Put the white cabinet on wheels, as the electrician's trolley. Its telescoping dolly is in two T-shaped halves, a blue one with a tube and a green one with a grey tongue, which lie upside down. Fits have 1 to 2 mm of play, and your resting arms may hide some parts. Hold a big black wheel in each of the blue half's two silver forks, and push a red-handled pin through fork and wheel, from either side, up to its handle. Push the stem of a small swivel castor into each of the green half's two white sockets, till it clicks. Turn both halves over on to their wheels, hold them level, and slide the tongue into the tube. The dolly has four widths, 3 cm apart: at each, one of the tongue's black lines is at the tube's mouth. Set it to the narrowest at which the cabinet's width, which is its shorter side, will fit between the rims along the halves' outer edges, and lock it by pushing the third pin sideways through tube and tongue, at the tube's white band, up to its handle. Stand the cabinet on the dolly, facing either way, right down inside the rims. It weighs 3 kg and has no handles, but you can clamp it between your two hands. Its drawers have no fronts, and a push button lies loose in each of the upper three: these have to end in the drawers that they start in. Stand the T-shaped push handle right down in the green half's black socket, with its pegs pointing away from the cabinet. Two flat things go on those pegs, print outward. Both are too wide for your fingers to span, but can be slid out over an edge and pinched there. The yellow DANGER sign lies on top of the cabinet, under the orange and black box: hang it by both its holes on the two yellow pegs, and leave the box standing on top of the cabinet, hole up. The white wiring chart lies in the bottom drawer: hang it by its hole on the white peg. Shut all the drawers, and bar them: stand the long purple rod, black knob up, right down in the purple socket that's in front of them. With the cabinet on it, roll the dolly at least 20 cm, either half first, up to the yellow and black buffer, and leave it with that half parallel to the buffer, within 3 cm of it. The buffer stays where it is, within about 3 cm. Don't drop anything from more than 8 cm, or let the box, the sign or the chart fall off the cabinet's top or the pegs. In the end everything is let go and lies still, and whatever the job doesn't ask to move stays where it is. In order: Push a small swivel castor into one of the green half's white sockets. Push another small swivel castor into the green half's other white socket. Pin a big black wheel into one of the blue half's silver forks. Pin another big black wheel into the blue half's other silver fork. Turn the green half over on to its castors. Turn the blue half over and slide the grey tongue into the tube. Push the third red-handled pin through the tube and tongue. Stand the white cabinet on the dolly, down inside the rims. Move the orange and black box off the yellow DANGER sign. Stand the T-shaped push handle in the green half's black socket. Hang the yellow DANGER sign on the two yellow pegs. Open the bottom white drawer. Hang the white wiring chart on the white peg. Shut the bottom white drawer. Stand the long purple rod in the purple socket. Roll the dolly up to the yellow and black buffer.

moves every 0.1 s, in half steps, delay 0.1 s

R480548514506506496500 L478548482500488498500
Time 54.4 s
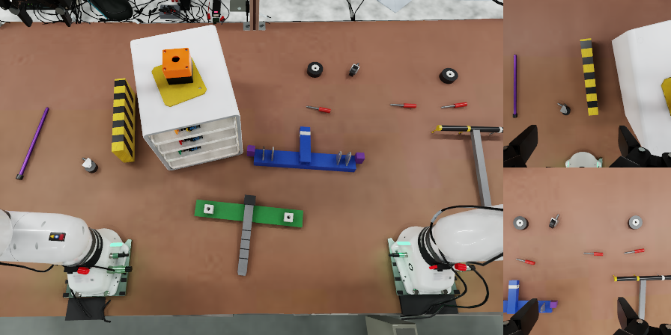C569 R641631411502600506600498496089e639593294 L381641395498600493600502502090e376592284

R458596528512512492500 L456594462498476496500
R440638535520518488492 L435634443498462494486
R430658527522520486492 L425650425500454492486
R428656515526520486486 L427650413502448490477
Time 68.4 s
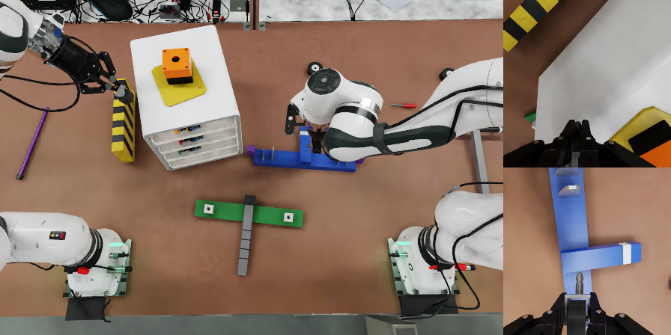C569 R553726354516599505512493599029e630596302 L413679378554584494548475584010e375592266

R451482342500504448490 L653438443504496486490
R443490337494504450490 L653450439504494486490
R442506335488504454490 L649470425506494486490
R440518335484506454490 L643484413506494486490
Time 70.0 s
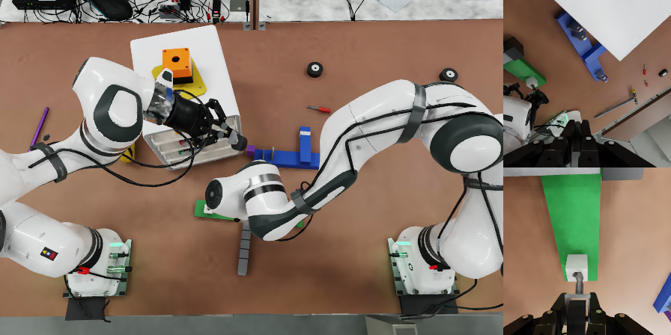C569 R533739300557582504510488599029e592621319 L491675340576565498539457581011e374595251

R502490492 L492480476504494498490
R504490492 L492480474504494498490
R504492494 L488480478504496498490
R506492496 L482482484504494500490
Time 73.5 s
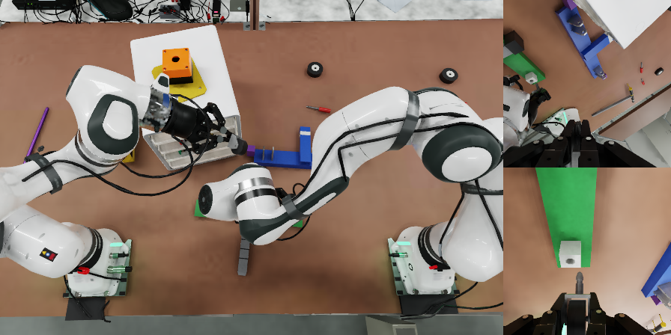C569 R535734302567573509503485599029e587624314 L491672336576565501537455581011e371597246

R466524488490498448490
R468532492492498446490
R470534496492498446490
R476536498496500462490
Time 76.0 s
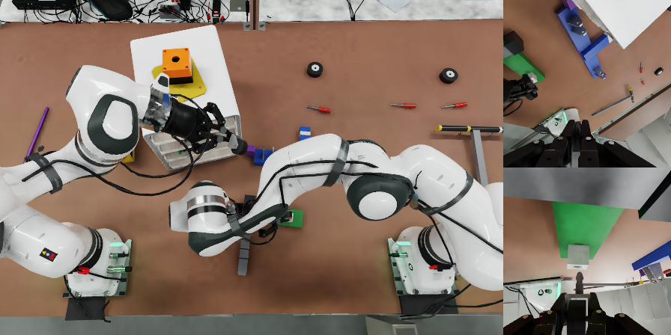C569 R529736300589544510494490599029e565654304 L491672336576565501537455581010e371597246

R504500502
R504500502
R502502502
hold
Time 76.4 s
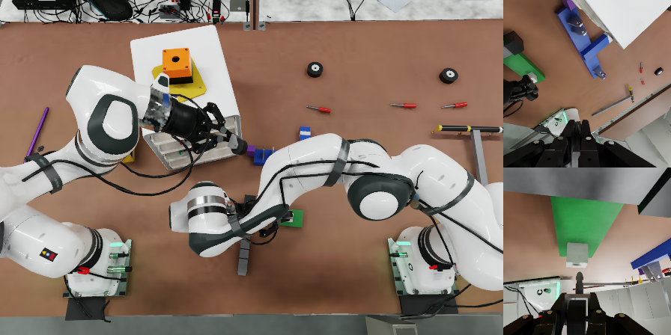C569 R529736300589543511493489599029e565654304 L491672336576565501537455581010e371597246

hold
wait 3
R498508494
R498512492500500498490
R500514490
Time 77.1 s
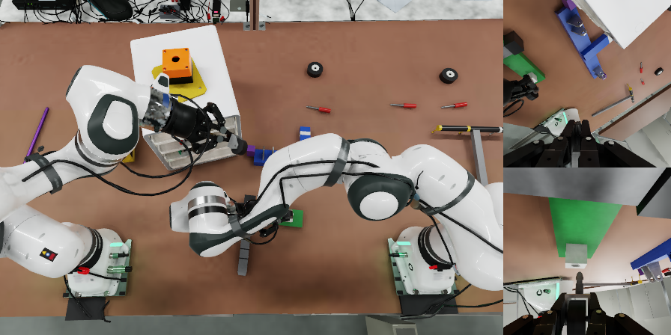C569 R529736300589543511493489599029e565654304 L491672336576565501537455581010e371597246

R500512490
R498510490
R498510492
R498508494
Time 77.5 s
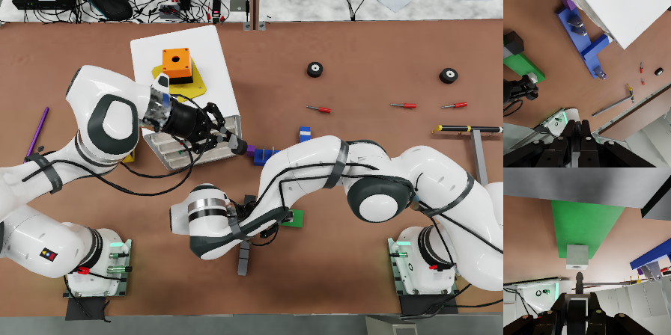C569 R530737300590543512492488599029e565654303 L490673336576565501537455581010e371597246

R498508494
R498508494
R498508494
R498508494
R498508494
R498506494
R496504494
R496502496
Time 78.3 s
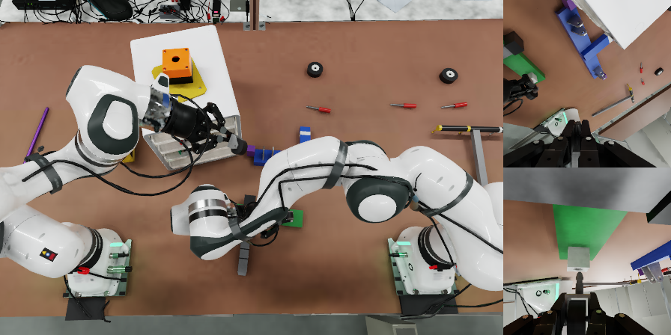C569 R530738300590542512492488599029e565655303 L490673336576565501537455581010e371597246

R496500496
R498498498
R500496498
R500496498
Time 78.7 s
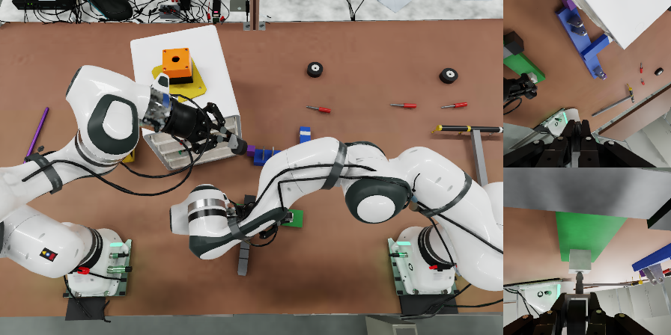C569 R529738299590543511493489599029e564655303 L490673336576565501537455581010e371597246

hold
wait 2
R502498500
hold
hold
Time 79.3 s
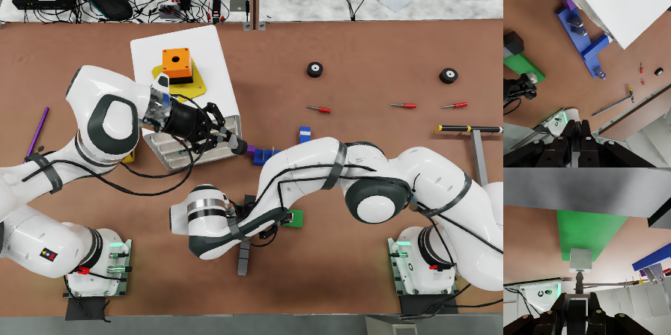C569 R529738299590543511493489599029e564655303 L490673336576565501537455581010e371597246

hold
R502500504
R502498508
R502498514
R504498518
R504500516
R504500516
R502500512
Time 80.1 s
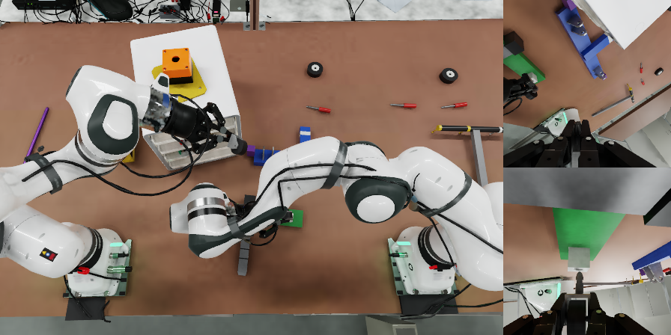C569 R529738300590542510494489599029e564655303 L490673336576565501537455581010e371597246

R502500512
R502500510
R502500510
R502500510
R502500510
R502500508
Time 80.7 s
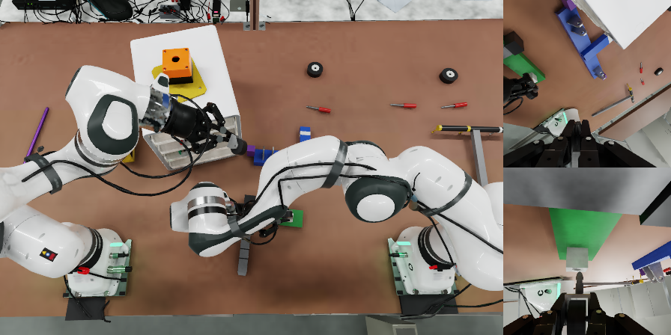C569 R530738300590542510494489599029e564656304 L490672336576565502537455581010e371597245

R502500506
R500500504
hold
hold
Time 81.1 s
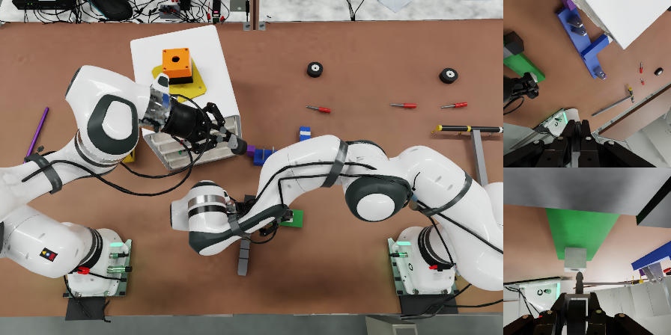C569 R530738301590542510494489599029e565656304 L490672336576565502537455581010e371597245

hold
R500506504
R500512504
R500514502
R500518500
R500524500
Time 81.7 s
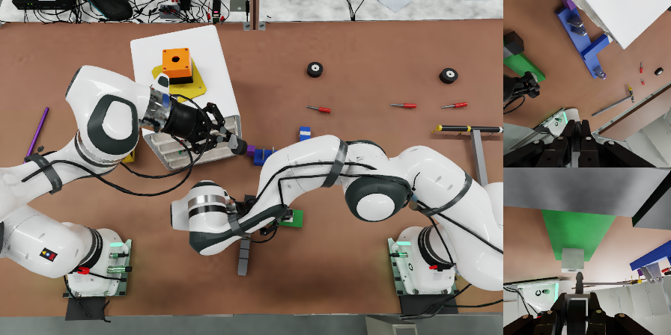C569 R530738302590542510494489599029e565655304 L490672336576565501537455581010e371597245

R498526500
R498530500
R498536500
R498538500
R498544502
R500500500
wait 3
R498494494
R496488488
R498488488
R498488488
R498490490
R498490490
R500492492
R500492492
R500494492
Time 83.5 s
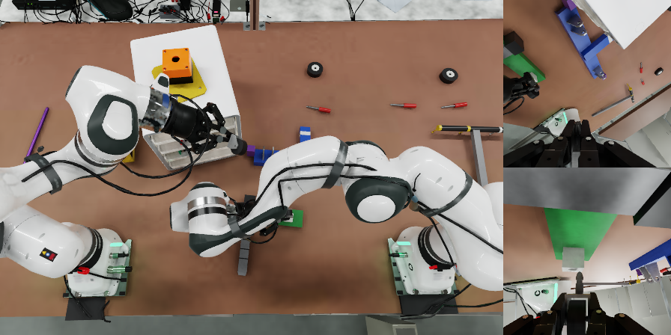C569 R529737301590542512492489599029e564655304 L490672336576565501537455581010e371597245

R502496492
R502498496
R504500498
hold
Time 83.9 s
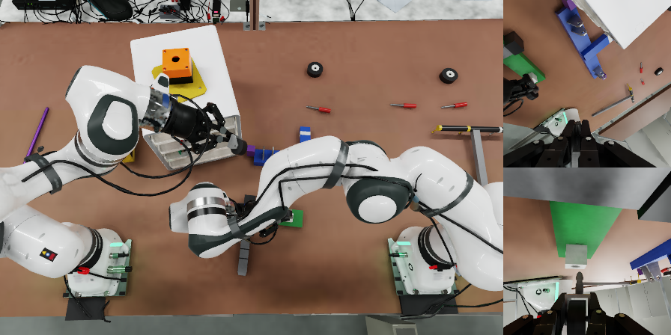C569 R529736300590543511493489599029e565654303 L490672336576565501537455581010e371597245

hold
hold
hold
hold
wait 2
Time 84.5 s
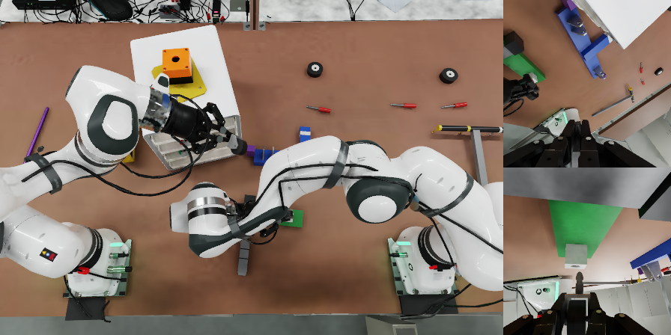C569 R530736300590542511493489599029e565654303 L490672336576565501537455581010e371597245

hold
R500504496
R500506494
R500508490
R500510488
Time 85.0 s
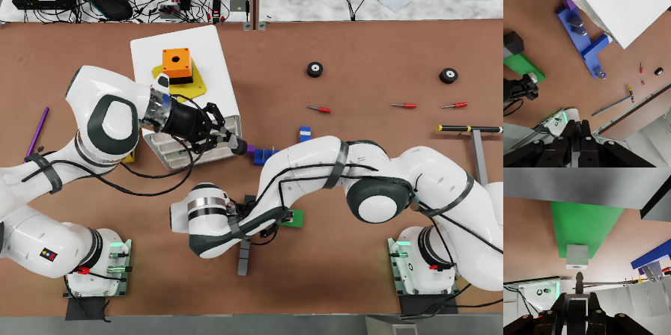C569 R530737300590543511493489599029e565654303 L490672336576565501537455581010e371597245

R500508490
R498506494
R498504496
R496502496
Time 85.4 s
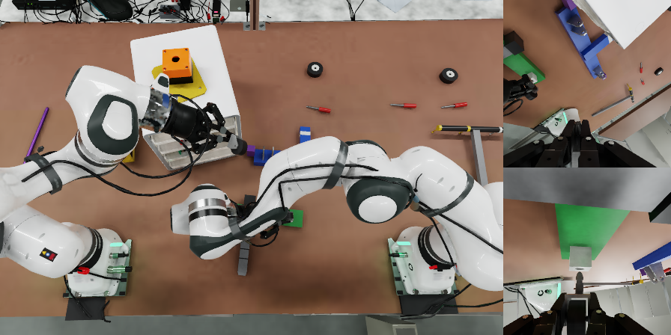C569 R530738299590543511493489599029e565654303 L490672336576565501537455581010e371597245

R496502496
R496502496
R496502496
R496502496
R496502498
R498502498
R498502500
hold
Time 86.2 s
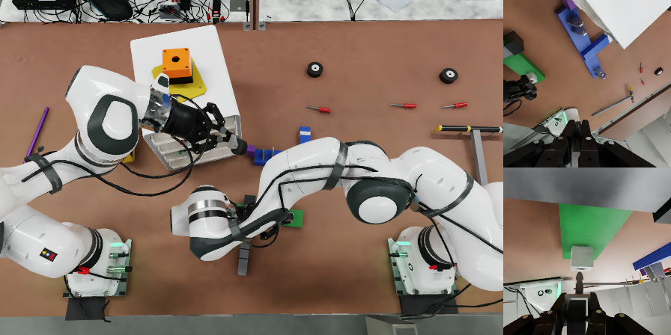C569 R530738299590543511493489599029e564654303 L490672336576565501537455581010e371597245

hold
hold
hold
hold
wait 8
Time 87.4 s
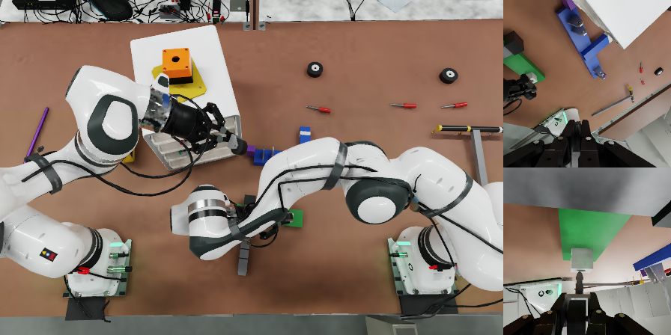C569 R530738299590543511493489599029e564655303 L490672336576565501537455581010e371597245

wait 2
R500496504
R502496510
R502496514
R502498518
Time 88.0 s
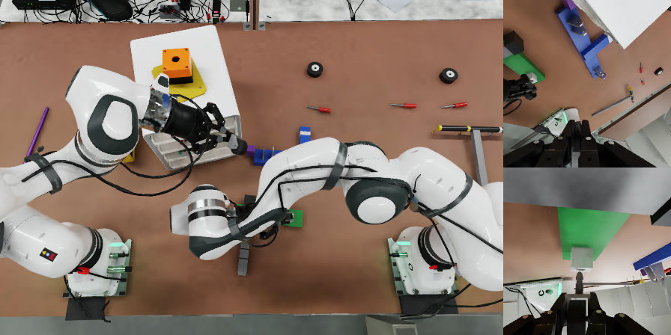C569 R530738299590542511494489599029e564655303 L490672336576565501537455581010e371597245

R502498516
R502498514
R502498512
R502500510
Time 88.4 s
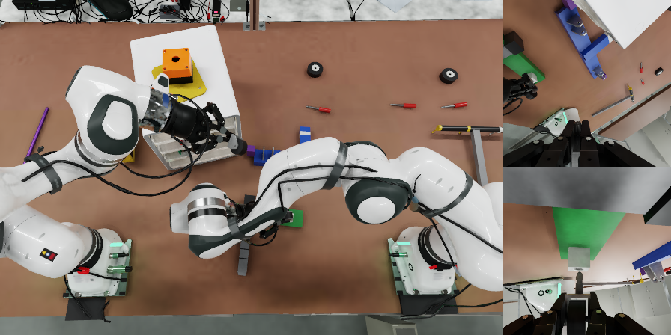C569 R530738300590542510494488599029e564655303 L490672336576565501537455581010e371597245

R502500510
R502500510
R502500508
R502500506
hold
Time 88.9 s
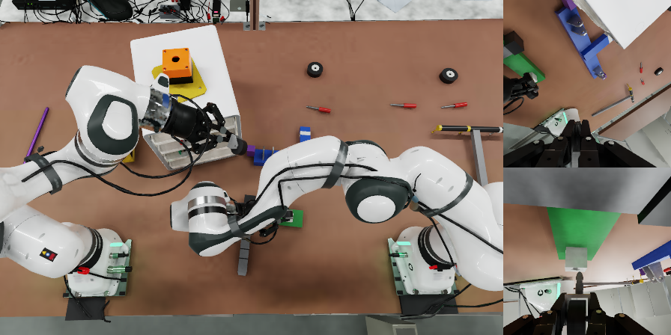C569 R530738301590542510494489599029e565655304 L490672336576565501537455581010e371597245

hold
hold
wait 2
R502504500
R500510500502500500490
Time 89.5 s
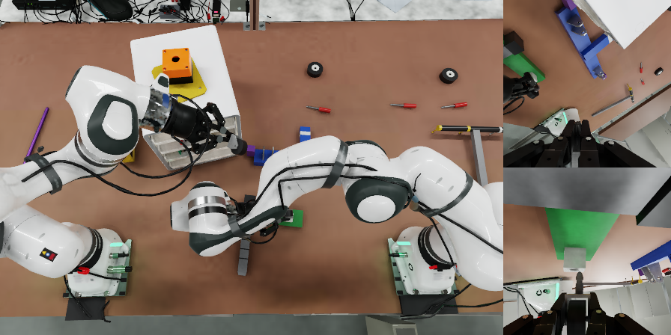C569 R530738301590542511493489599029e565655304 L490672336576565501537455581010e371597245

R500512500
R498518500
R498524500
R498526500
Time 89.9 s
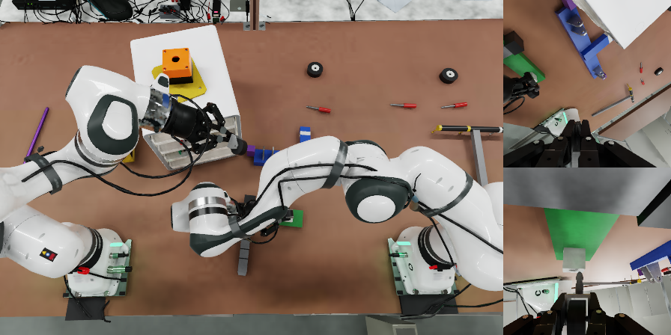C569 R530738301590542511493489599029e564655304 L490672336576565501537455581010e371597245

R496530500502502500490
R496534500
R496538500
R496544502
R500500500500500500490
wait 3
R500494498
R498488494
R496488490502500498490
R492488484
R490490480
R490492482
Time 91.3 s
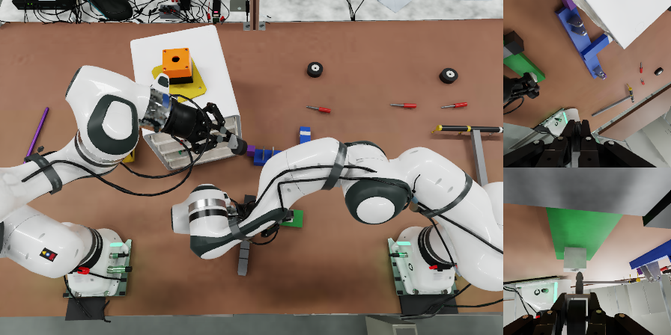C569 R530738300590541512492489599029e564655303 L490672336576565501537455581010e371597245

R490492486
R492494492
R492494494
R494494496502506498490
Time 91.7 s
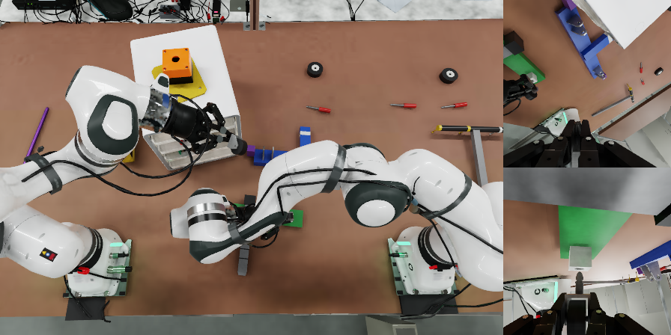C569 R530738299590541514490488599029e564655302 L490672336576565501537455581010e371597245

R494494494
R494496492
R496500490
R498504488
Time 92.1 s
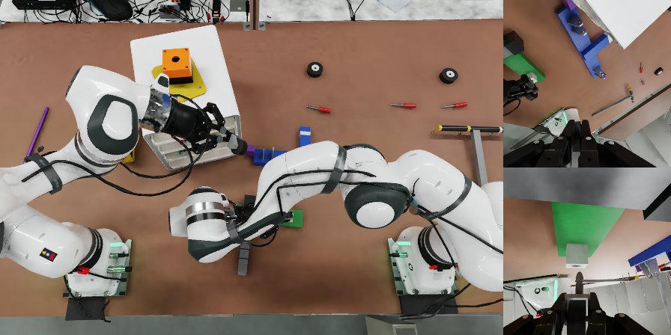C569 R529736300591540513491487599029e564655301 L490672336576565501537455581010e371597245

R500506492
R502506496
R502504498
hold
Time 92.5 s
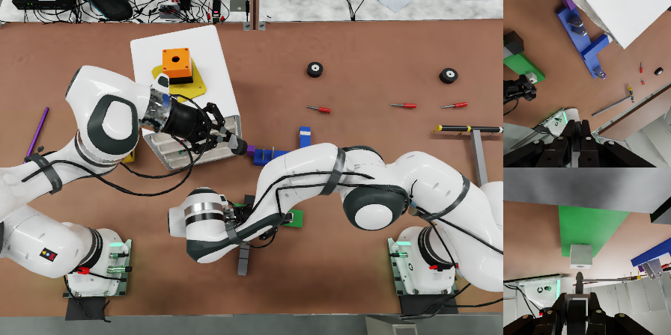C569 R529737299591540512492488599029e563656300 L490672336576565501537455581010e371597245

hold
hold
hold
R500504500
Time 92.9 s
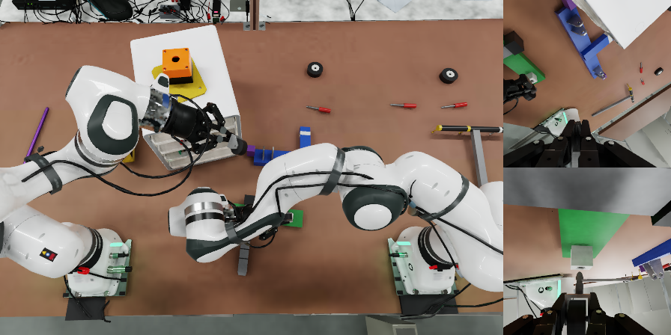C569 R529737298591540511493488599029e563657300 L490672336576565501537455581010e371597245

R500510502
R500514502
R500520502
R500524504
R498524504
R496528504
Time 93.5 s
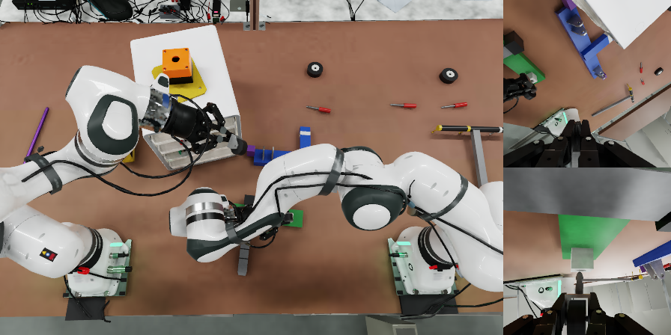C569 R530738298591539511493488599029e563658301 L490672336576565501537455581010e371597245

R494528504
R494528506
R492530504
R492532504
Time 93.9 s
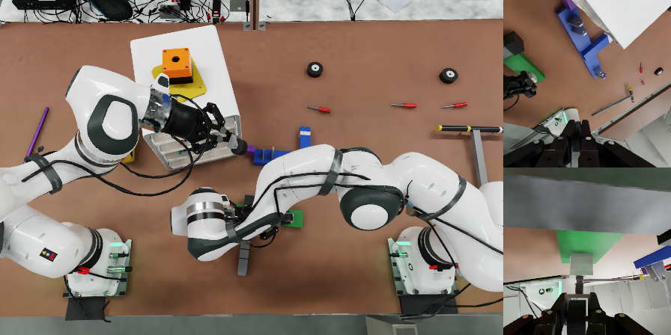C569 R530740299592538510494488599029e563659301 L490672336576565501537455581010e371597245

R492532504
R492534504
R492534506
R492532508
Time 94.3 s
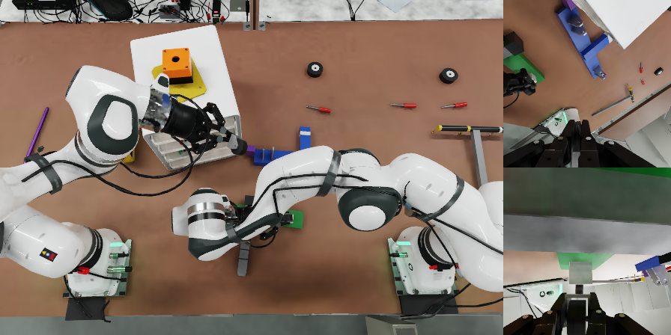C569 R530743299592538510494488599029e562661301 L490672336576565501537455581010e371597245

R490528506
R490524506
R490520506
R490518506500496504490
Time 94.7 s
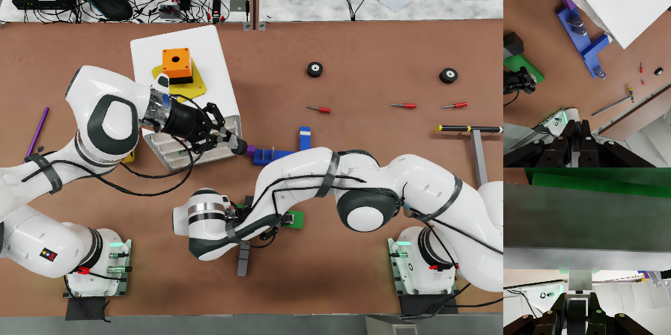C569 R530744299592538510495488599029e562662300 L490672336576565501537455581010e371597245

R490518506500496504490
R490516508500496504490
R492514508500494504490
R492514508500494504490
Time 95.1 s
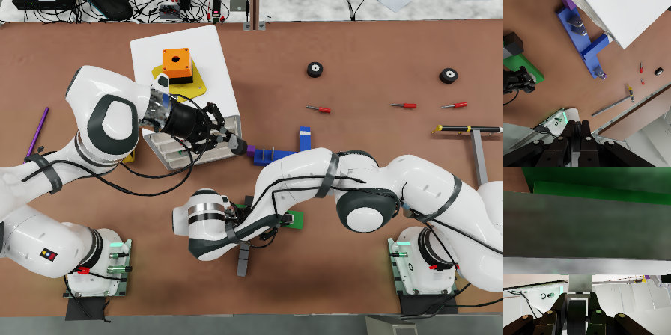C569 R530745299592538510495488599029e562663300 L490672336576565501537455581010e371597245

R492514508
R494520510
R494526510
R494528512
R494532512
R494538514
R494540514
R496546516
R496550516
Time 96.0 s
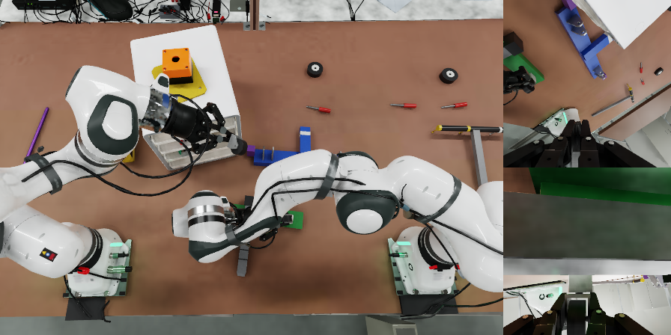C569 R530745299592538511493487599029e562663299 L490672336576565501537455581010e371597245

R496552516
R496552516
R496552516
R496552516
R496552516
R496552516
R496552516
R496552516
R496552516
R498526508498498502490
R500500500500500500490
R500500500500500500514
R500500500500500500513
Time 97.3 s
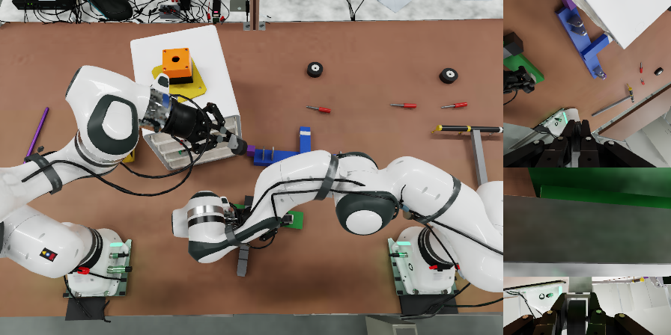C569 R530745299592538511493487599029e562663299 L490672336576565501537455581010e371597245

R500500500500500500513
R500500500500500500507
hold
hold
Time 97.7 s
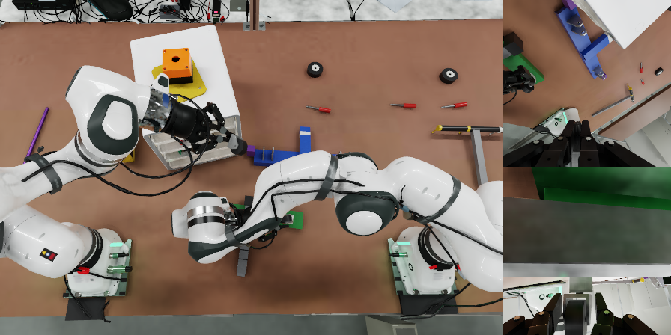C569 R530745299592538511493487599042e561663299 L490672336576565501537455581010e371597245

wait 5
R502494500
R502490500
R502490500
R502490500
R502490500
R502490500
R502490500
R502490500
R502490500
R502492500
R502492500
R504494500
R504496500
R504498500
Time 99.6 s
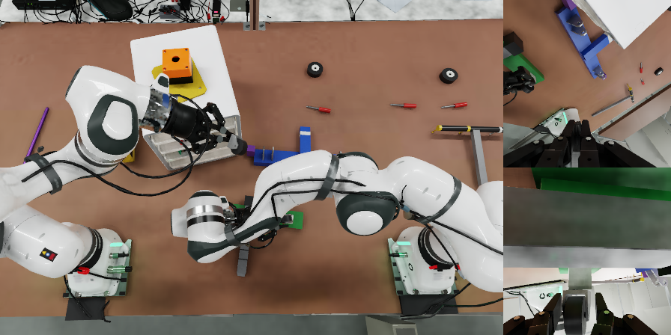C569 R529744299592538511494487599042e562662299 L490672336576565501537455581010e371597245

R504500500
hold
hold
hold
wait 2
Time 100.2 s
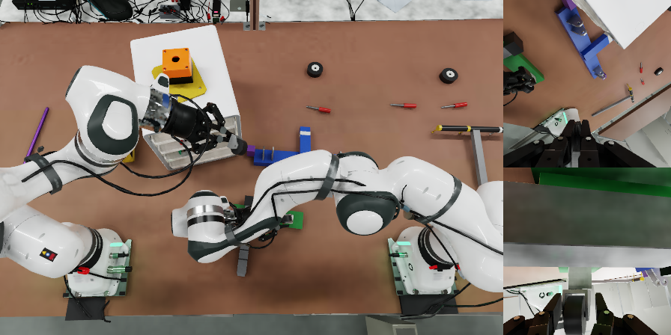C569 R530744299592537511494487599042e562662299 L490672336576565501537455581010e371597245

hold
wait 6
R500502500500500500508
R500502500500500500508
R500502500500500500507
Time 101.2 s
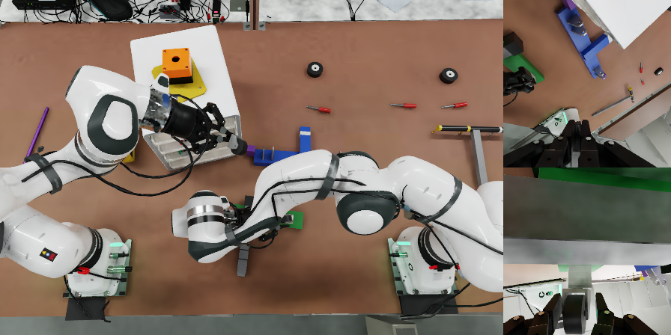C569 R530744299592537511493487599046e562662299 L490672336576565501537455581010e371597245

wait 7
R486478496
R474454490
R446422474506506516500
R418396457512510532500
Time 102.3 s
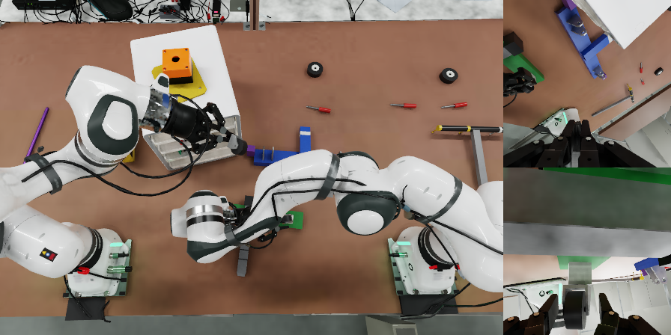C569 R529742298592538511494487599050e562661299 L490672336576565501537455581010e371597245

R403374435518518548500
R397362421521522558500
R413356417523528566500
R433354421523532568500
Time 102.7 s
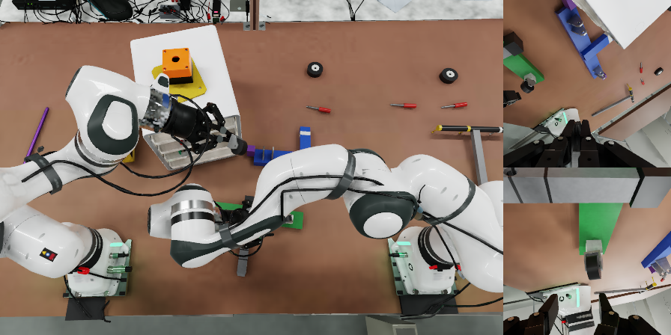C569 R515725288581558506506481598050e565649296 L490672336576565501537455581010e371597245

R461358440521538568500
R480362460521542568500
R498370486517544566500
R508376504515546566500
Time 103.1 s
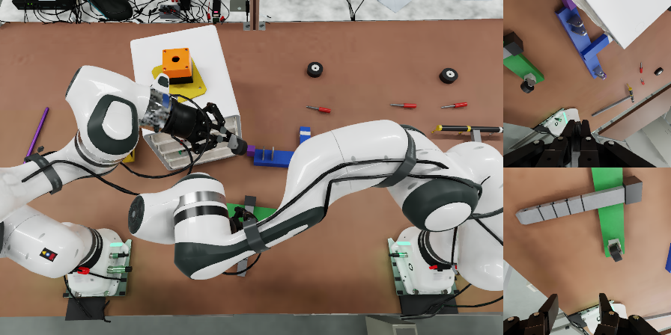C569 R503702276554584498532482593050e578624296 L490672336576565501537455581010e371597245

R516384528511550566500
R520386544509552566500
R525390570507554566500
R529392588505552568500
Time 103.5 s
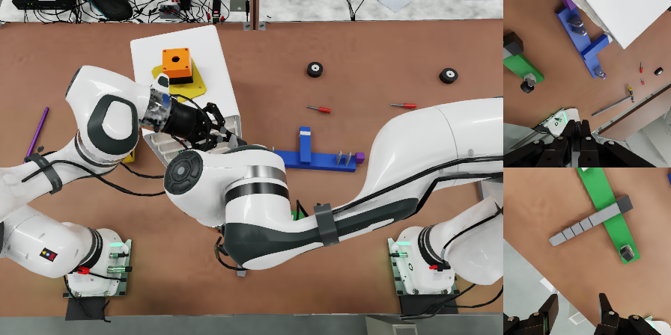C569 R502684277521597488559497581050e604602290 L490672336576565501537455581010e371597245

R533394610501550568505
R535392628499550570505
R537392644495550570500
R535394650489548570500
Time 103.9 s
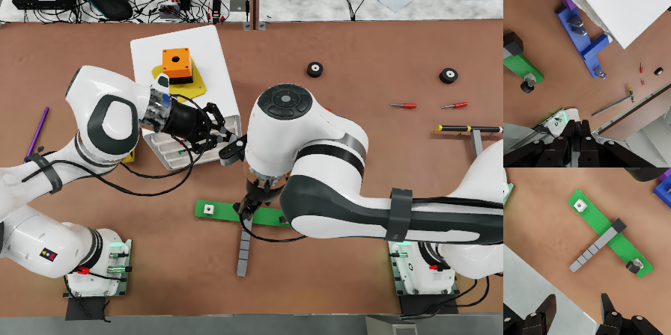C569 R505671293484597483576523560055e628593269 L490672336576565501537455581010e371597245

R531406654483544568500
R527418656479540568500
R511440644475534564500
R499456632473530560500
